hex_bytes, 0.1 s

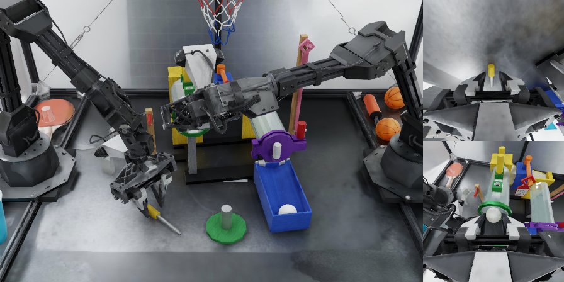R -40 511 783, -22 64 73, 96 2 28, 38. L -134 706 716, 16 98 -13, 68 -1 73, 36. Camera 729, 0 59 81, 100 0 0

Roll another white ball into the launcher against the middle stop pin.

7FF7FC80980080080098B7FE7FC7FE8008008008D5
